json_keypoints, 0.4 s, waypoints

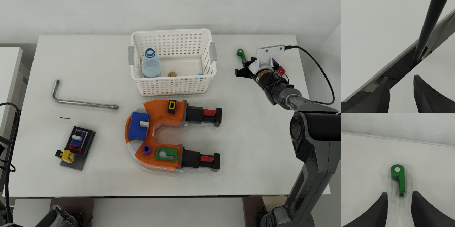R 534 -282 48, 82 12 -55, 15 -99 1, 24. L 157 478 178, 43 52 -74, 77 -64 0, 25. Camera 2 5 856, 39 -1 -92, -1 -100 1
{"right": {"points": [435.0, -296.4, 114.8, 530.7, -260.3, 48.2, 537.3, -303.9, 48.7]}, "left": {"points": [105.7, 415.9, 266.8, 174.4, 463.5, 177.8, 139.9, 492.3, 177.9]}}

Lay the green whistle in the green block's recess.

{"right": {"points": [438.9, -300.2, 105.4, 534.1, -264.2, 38.2, 540.5, -307.3, 38.4]}, "left": {"points": [105.6, 415.9, 266.7, 174.8, 463.1, 177.7, 139.5, 492.6, 177.9]}}
